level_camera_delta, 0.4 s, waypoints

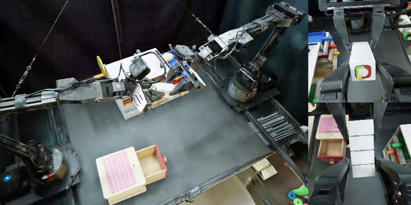R 51 579 488, -74 59 -33, -39 2 92, 36. L 16 566 471, 80 44 40, 44 2 -90, 37. Camera 889, 0 80 59, 100 0 0

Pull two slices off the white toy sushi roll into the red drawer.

R499500500500500500493 L481481492503501498494
